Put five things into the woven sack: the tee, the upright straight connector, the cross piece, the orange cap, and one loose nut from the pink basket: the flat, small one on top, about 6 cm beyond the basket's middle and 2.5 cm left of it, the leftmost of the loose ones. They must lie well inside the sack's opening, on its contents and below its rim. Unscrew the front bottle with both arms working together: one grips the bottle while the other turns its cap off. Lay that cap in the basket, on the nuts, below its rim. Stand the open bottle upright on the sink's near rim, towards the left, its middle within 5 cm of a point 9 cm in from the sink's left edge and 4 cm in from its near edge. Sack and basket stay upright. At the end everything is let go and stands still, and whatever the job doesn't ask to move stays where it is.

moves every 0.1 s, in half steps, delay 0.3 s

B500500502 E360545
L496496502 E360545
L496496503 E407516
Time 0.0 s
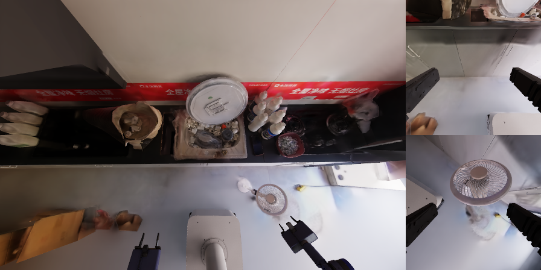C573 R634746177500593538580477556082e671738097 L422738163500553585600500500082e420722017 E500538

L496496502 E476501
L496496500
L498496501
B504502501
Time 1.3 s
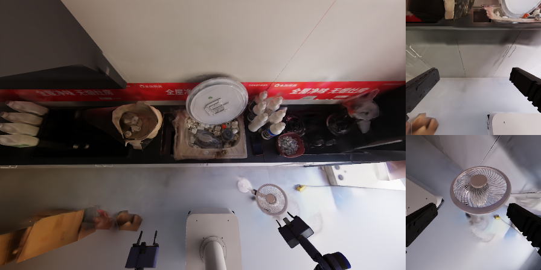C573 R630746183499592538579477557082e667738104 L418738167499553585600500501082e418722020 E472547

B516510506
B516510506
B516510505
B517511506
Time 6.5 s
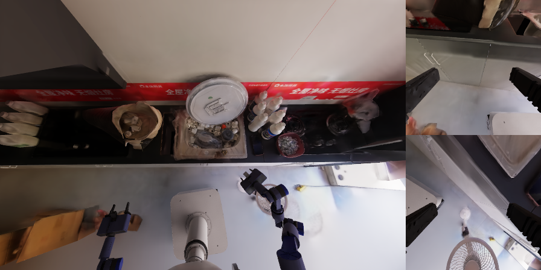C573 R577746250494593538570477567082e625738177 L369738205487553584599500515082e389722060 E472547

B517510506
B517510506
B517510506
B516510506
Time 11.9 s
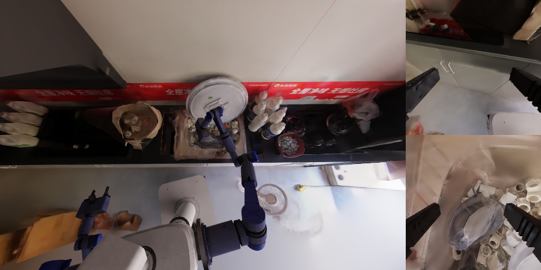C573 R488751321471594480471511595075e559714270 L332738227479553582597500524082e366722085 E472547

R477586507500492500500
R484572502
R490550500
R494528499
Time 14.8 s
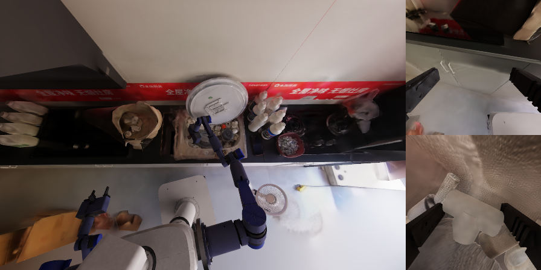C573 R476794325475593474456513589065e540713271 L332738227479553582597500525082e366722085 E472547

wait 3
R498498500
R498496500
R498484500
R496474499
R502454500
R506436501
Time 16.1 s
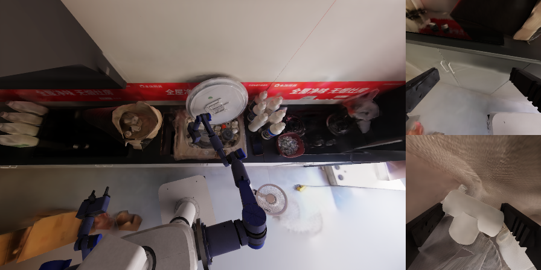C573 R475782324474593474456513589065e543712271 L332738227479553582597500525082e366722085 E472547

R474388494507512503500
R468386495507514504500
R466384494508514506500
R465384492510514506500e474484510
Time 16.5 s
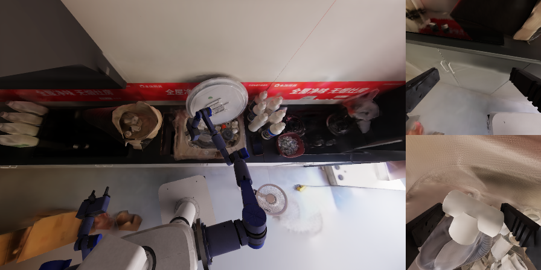C573 R473759323471593479462509592065e546711273 L332738227479553582597500525082e366722085 E472547

R465384492509514504500e466478514
R466384494507514504500
R466384494508514506500
R465384492509514504500
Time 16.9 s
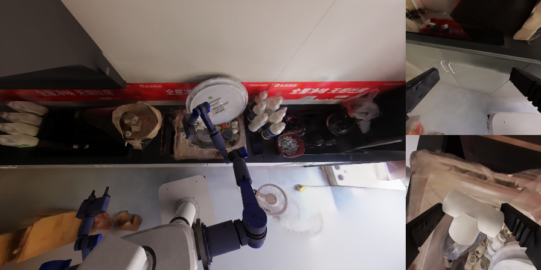C573 R467734322466593488473503596065e543707275 L332738227479553582597500525082e366722085 E472547

R465384492509514504500
R464382494508514506500
R460386495507512504500e471426527
R454390494507510504500e471418525
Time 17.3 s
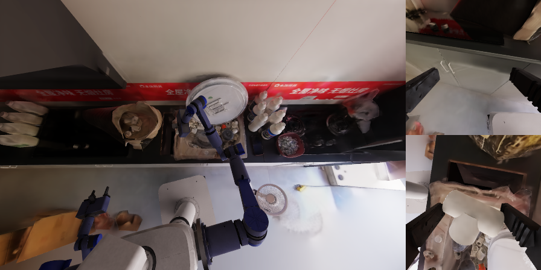C573 R460712321463593496484497599065e536700279 L332738227479553582597500525082e366722085 E472547

R442400499505508503500
R428410500504506501500
R412428502
R400444503
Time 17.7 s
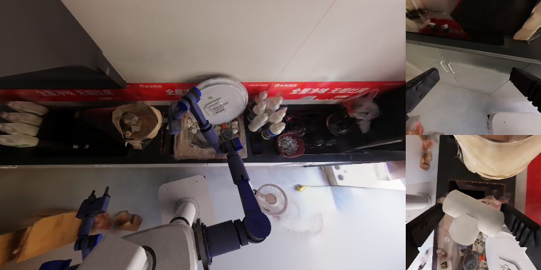C573 R452686320459591506494491599065e529685284 L332738227479553582597500525082e366722085 E472547

R393468498e434424482
R388486497e434434474
R388508497
R388522497
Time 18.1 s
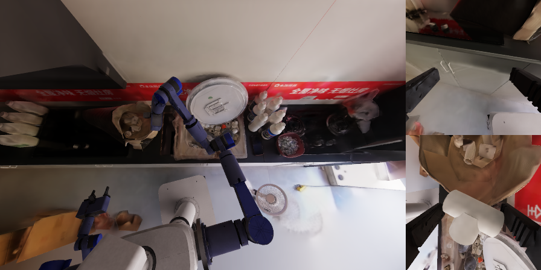C573 R434671321459591508498490599065e514668283 L332738227479553582597500524082e366722085 E472547

R403538498
R418550501
R440558506
R456564506
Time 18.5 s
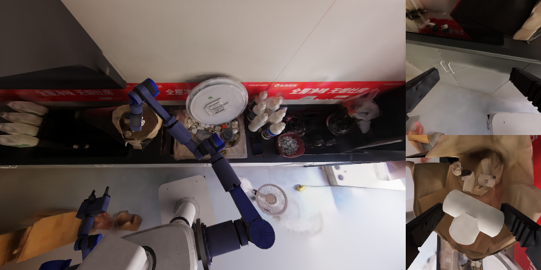C573 R407673321459591508497489599065e499655276 L332738227479553582597500524082e366722085 E472547

R473554506
R484544504
R493528504
R496516501
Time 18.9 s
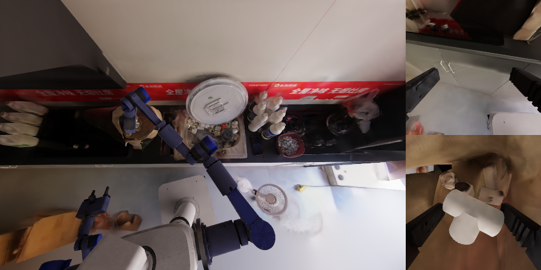C573 R395686323459591509497489599065e492653271 L332738227479553582597500524082e366722085 E472547

R498506499500500500514
R500502498500500500508
hold
hold
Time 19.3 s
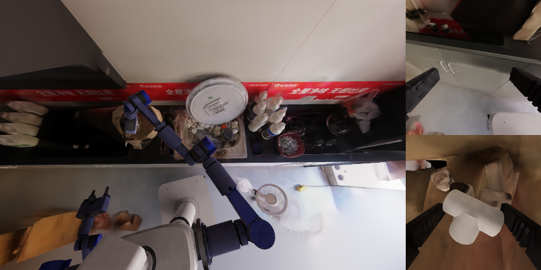C573 R394691323459591509497489599069e491654270 L332738227479553582597500524082e366722085 E472547

hold
hold
hold
hold
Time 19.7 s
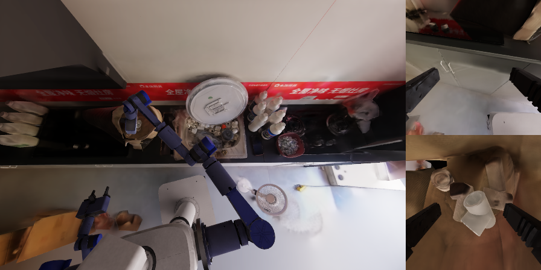C573 R393691323459591509497489599074e491654270 L332738227479553582597500524082e366722085 E472547

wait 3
R502492500
R502482500
R514462499
R528446496
R552440496
R573440495
R594456497
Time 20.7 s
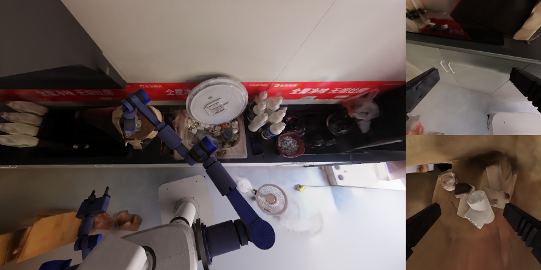C573 R395686322459591508496489599074e492654271 L332738227479553582597500525082e366722085 E472547

R608472498
R615492498500506502500
R615506500502512501500
R611530499505522503500
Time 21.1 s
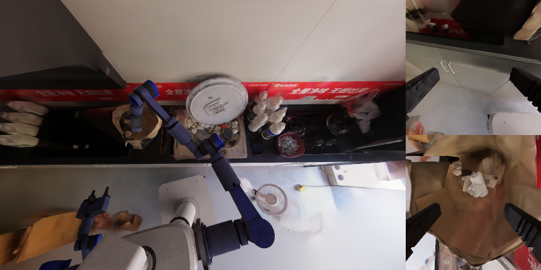C573 R412673321458591509496489599074e502659278 L331738227479553582597500525082e366722084 E472547

R606544498508534506500
R599566502508538508495
R591580504510540510495
R582590510510532510491
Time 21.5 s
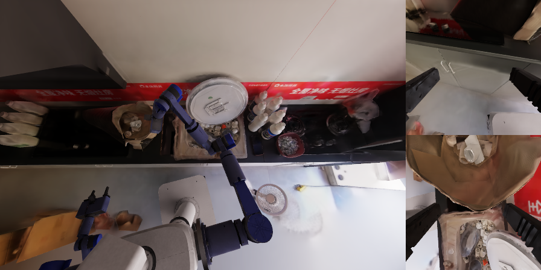C573 R433675320458589515507487599074e517673283 L331737227479553582597500525082e366722084 E472547

R575594515510520508492
R567600524510510508491
R560606527512504506492
R558608530512502506491
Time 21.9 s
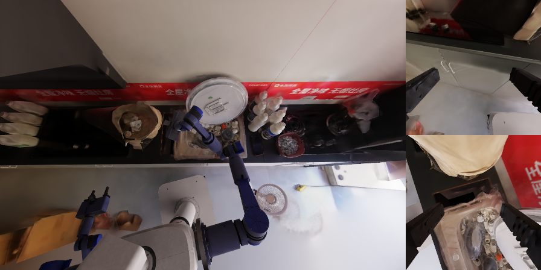C573 R454693321458584534536481591065e537699279 L331737227479553582597500525082e366722084 E472547

R558608530510500506492
R558608530510500506491
R558608528510500506491
R549610526510500506494
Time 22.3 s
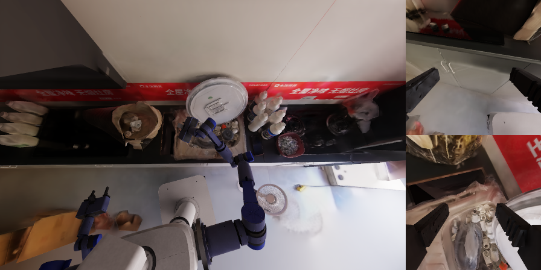C573 R467715328454578543540475588054e557717267 L331737227479553582597500525082e366722084 E472547

R541612526507500505500e546544424
R525614521505500503500e522538433
R508616517
R495616513
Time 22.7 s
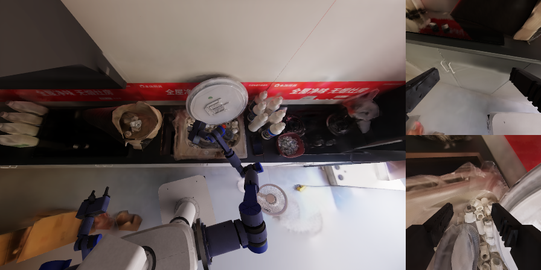C573 R477738334450571549540470586044e572729252 L331737227479553582597500525082e366722084 E472547

R484614512
R482596510
R486578509
R489550507
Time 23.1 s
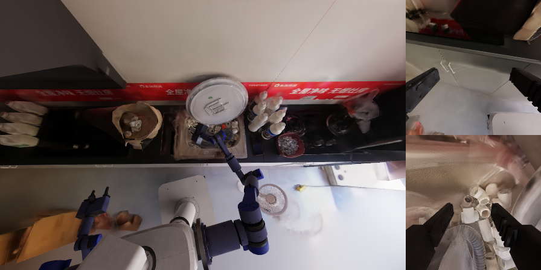C573 R480759339449570551541468585044e575734242 L331737227479553582597500525082e366722084 E472547

R491528504
R497512503
hold
hold
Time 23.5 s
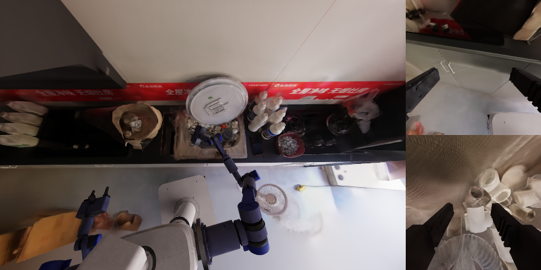C573 R477777341450570550542469585044e570737239 L331737227479553582597500525082e366722085 E472547

hold
R497504503
R495508505
R492514510
R489520515502500501500
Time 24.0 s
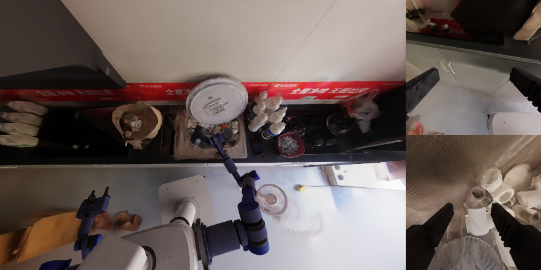C573 R476778341450570550541469586044e569738239 L331737227479553582597500525082e366722085 E472547

R486526518
R484528520
R484524518
R485520516
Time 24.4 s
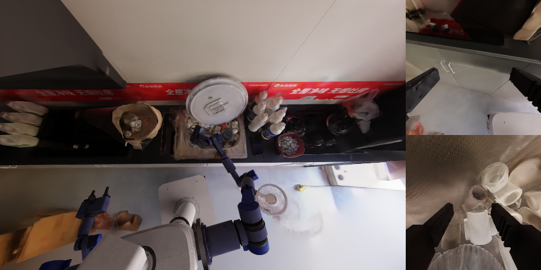C573 R475782343449570551541468585044e567738239 L331737227479553582597500525082e366722085 E472547

R489514513
R492510510
R495508505
R497504503
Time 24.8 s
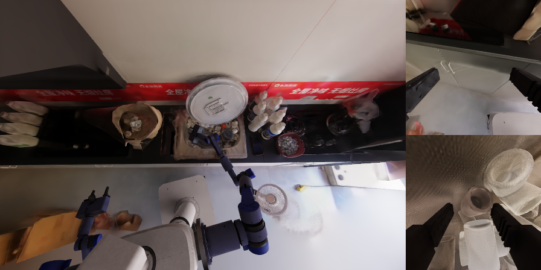C573 R472787347449570551542468585044e562737241 L331737227479553582597500525082e366722085 E472547

R499502502500500500494
R500500500500500500494
R500500500500500500489
R500500500500500500489
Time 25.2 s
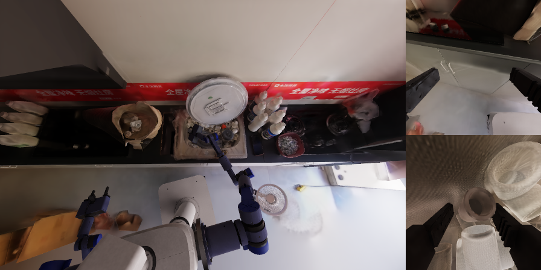C573 R471789348449570551542468585042e561737242 L331737227479553582597500525082e366722085 E472547

R500500500500500500489
R500500500500500500489
R500500500500500500489
R500500500500500500494
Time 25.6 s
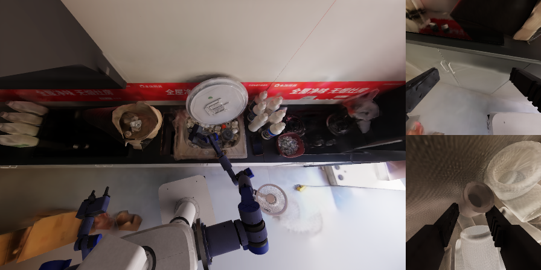C573 R471789348449570551542468585031e561737242 L331737227479553582597500525082e366722085 E472547

R500500500500500500494
R500500500500500500494
R500500500500500500504
hold
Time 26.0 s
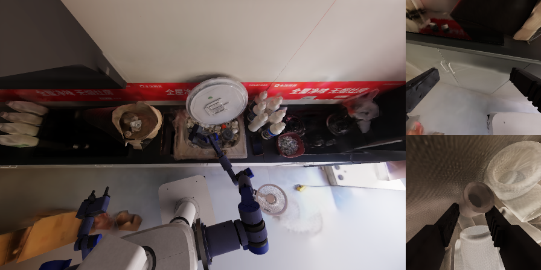C573 R471789348449570551542468585030e561737242 L331737227479553582597500525082e366722085 E472547

hold
R501498498
R501496496
R502490491
R503484487
R507474484
R510464481
R514446480
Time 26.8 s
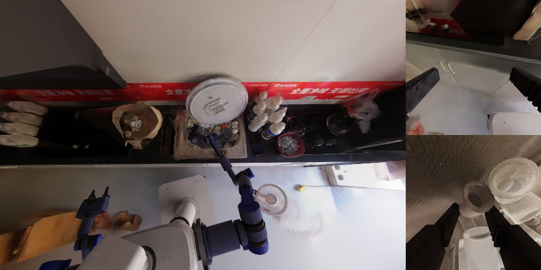C573 R470787347449569551541468585030e562737241 L331737227479553582597500525082e366722085 E472547

R516432480
R510414479497500497500
R503400477495500495500
R489388478495500495500
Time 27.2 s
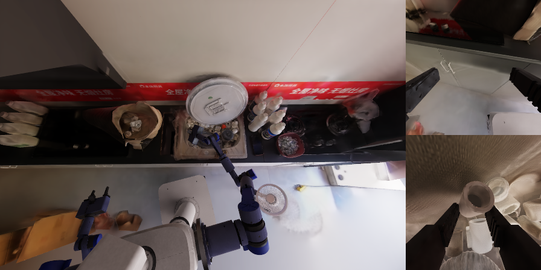C573 R472777342448569550541469586030e565737241 L331737227479553582597500525082e366722085 E472547

R478386474492498492500
R474382475489498490500
R467380475490498492500
R467380473492498492500e433454565
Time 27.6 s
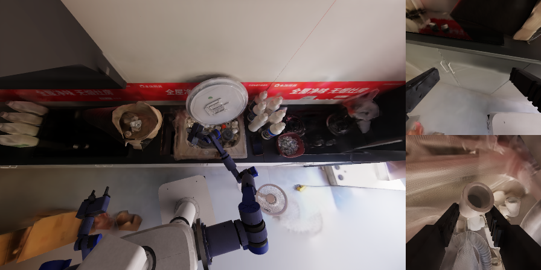C573 R472756337452574547540471587030e565733247 L332737227479553582597500525082e366722085 E472547

R467380473490498492500e427448564
R465380473490498492500
R467378473492498492500
R467380473490498492500
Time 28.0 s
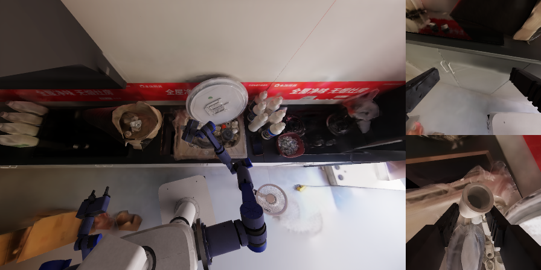C573 R467733331456580541538475589030e555725259 L332737227479553582597500524082e366722085 E472547

R465380473490498492500
R461382474490498494500
R457384475492498494500
R445394484495498495500
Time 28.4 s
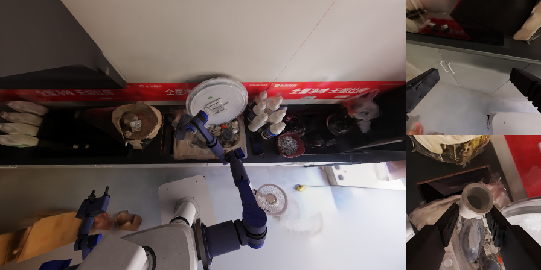C573 R459704325462586533536481591030e537707274 L332737227479553582597500524082e366722085 E472547

R432402491495498497500
R416420501e439396510
R404436512e443402501
R400462529
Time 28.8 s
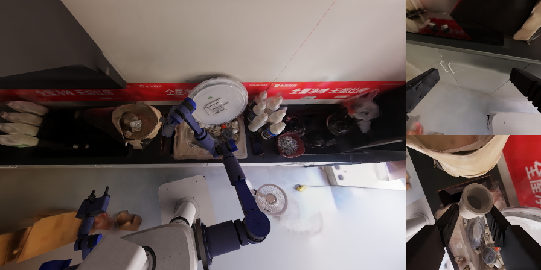C573 R448681321465590527534485593031e521686281 L332737227479553582597500524082e366722085 E472547

R398482540
R402508547
R406526553
R422546543
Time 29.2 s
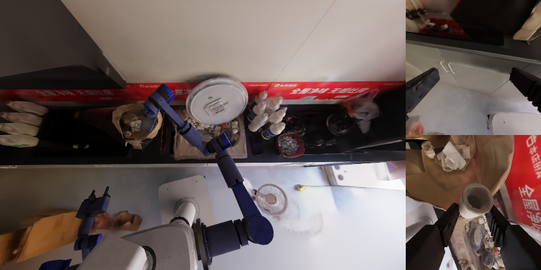C573 R428670325466590526533486593030e508667280 L332737227479553582597500524082e366722085 E472547

R434560532
R450566522
R464570513
R478560509
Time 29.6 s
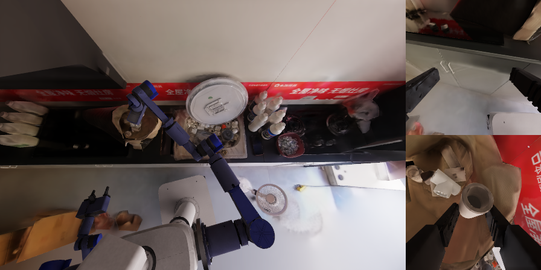C573 R410678336466590526533485593030e497656275 L332738227479553582597500524082e366722085 E472547

R487548505
R492530502
R496518501
R499508502500500498514
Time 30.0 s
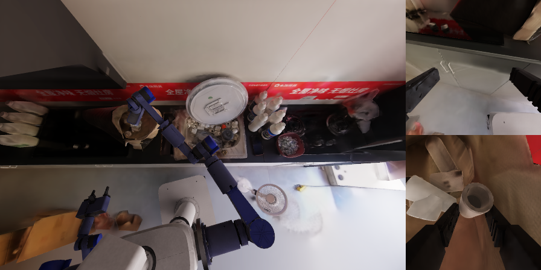C573 R402691339466590526533485593030e493656272 L332738227479553582597500524082e366722085 E472547

R500502500500500498512
R500500500500500500505
hold
hold
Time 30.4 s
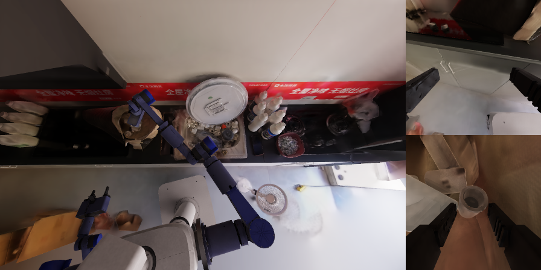C573 R401694338466590525533486593040e492657271 L332738227479553582597500524082e366722085 E472547

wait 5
R502492500
R504482499
R514458497
R523438495
R545432483
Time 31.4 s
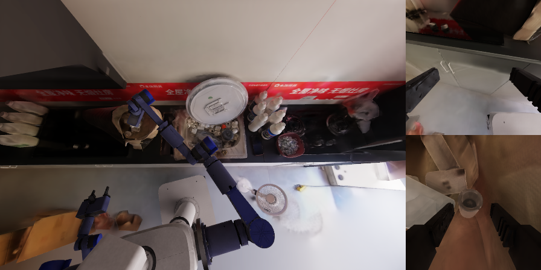C573 R401694338466591525533486593042e492657271 L332738227479553582597500524082e366722085 E472547

R561428471
R579448459
R592466446
R594486445498508500500
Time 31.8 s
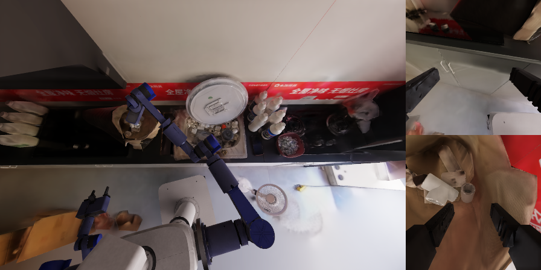C573 R408679335466590526533486593042e497657274 L332738227479553582597500525082e366722085 E472547

R589502451499516502500
R580518463495528503500
R571528477493538504500
R563538489491548506500
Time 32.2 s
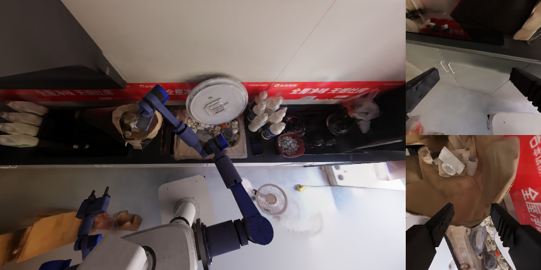C573 R427673324466590527537487592042e507669280 L331737227479553582597500525082e366722085 E472547

R556544495489554507500
R557548497489554507500
R557548497489554507500
R556560503487552507500e536550494
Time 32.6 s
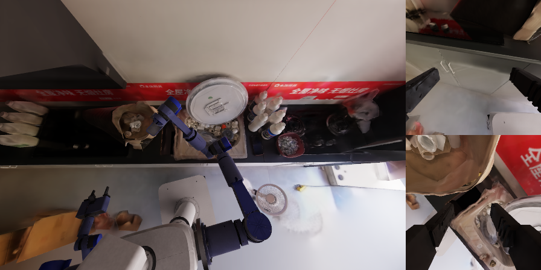C573 R442679320472591531565494575042e514681280 L331737227479553582597500525082e366722085 E472547

R555572508488548509500e543556492
R557588518490544509505
R554602522490544510505
R556610522488544511505
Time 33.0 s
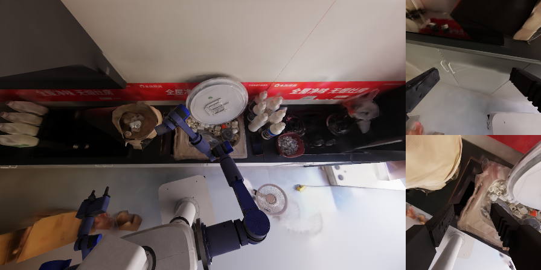C573 R455691320480592533590505542042e519693277 L331737227479553582597500525082e366722085 E472547

R555612524488542511500
R555614526488540511500
R557616524488540511500e545566455
R552616523488540511500e539558454
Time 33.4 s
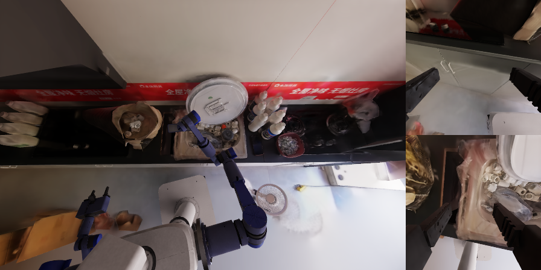C573 R466713325483594531599515509049e528709271 L331737227479553582597500525082e366722085 E472547

R549616526490536509500
R535618527491526506500
R525618527495520505500
R513616528497512503500
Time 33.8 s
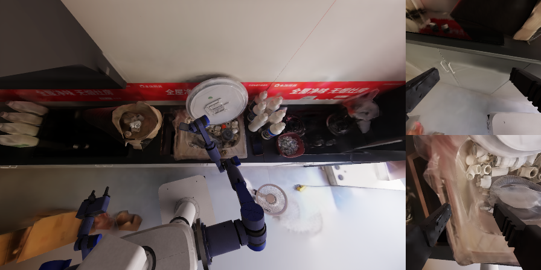C573 R477738331484594529595523478049e536723261 L331737227479553582597500525082e366722085 E472547

R502618528
R498598525
R494578520
R495552513
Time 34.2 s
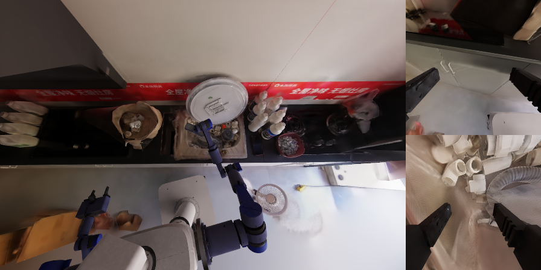C573 R482760336484595527590525465049e539730253 L331737227479553582597500525082e366722085 E472547

R497530505
R499512502
hold
Re492504494
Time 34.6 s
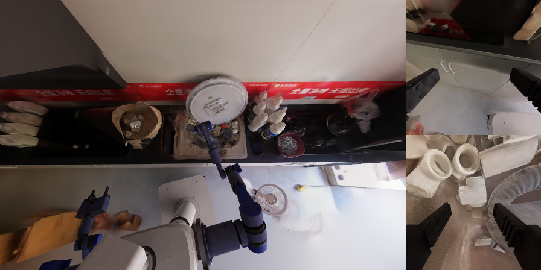C573 R482778342485595527590524464049e539731251 L331737227479553582597500525082e366722085 E472547

Re492504494
hold
hold
hold
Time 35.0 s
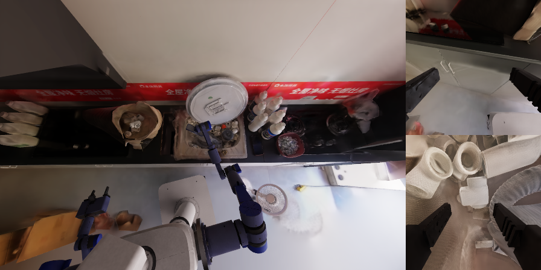C573 R482779342485595527590524465049e538731251 L331737227479553582597500525082e366722085 E472547

R499506502
R499510504
R497520507
R496530511
R494532512500502500500
R494532512
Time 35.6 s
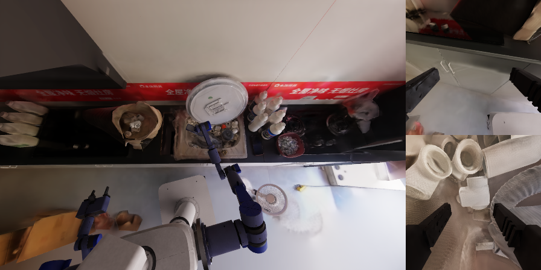C573 R481781342485595527590524465049e537731251 L331737227479553582597500525082e366722085 E472547

R496526509
R497518505
R497512503
R499508502
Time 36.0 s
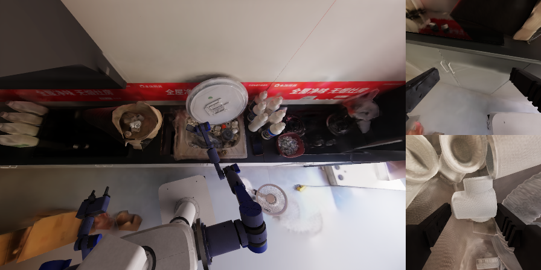C573 R480787344485595527590524464049e536731251 L331737227479553582597500525082e366722085 E472547

R500502500500500500494
R500500500500500500494
R500500500500500500489
R500500500500500500489
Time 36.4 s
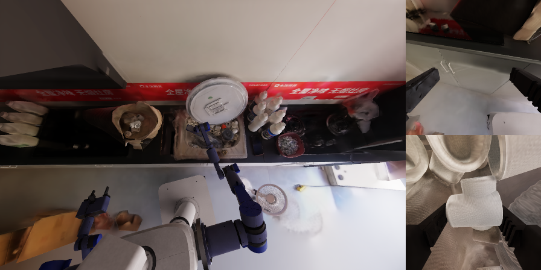C573 R480791345485595527590524464048e535731251 L331737227479553582597500525082e366722085 E472547

R500500500500500500489
R500500500500500500489
R500500500500500500494
R500500500500500500494
